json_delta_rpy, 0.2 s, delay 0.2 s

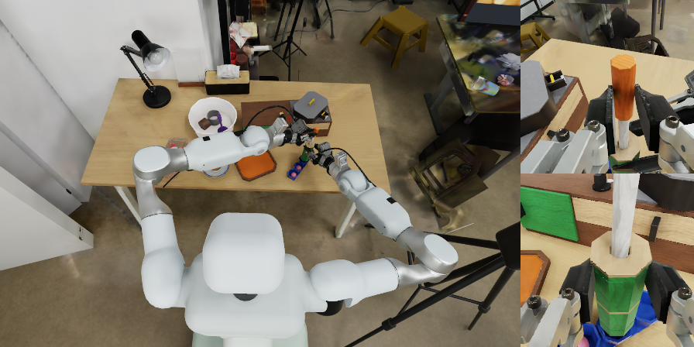R 632 -240 138, 82 44 -38, 47 -88 -1, 38. L 617 -242 252, 46 -79 -41, -88 -47 -8, 16. Camera -146 -24 1243, 50 -1 -87, 2 -100 2

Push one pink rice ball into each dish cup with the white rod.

{"right": {"position": {"x": 0.1, "y": 0.4, "z": 0.9}, "grip": 0.00}, "left": {"position": {"x": 0.7, "y": 1.1, "z": -13.2}, "rotation": {"roll": 0.1, "pitch": 0.1, "yaw": 0.1}, "grip": 0.00}}
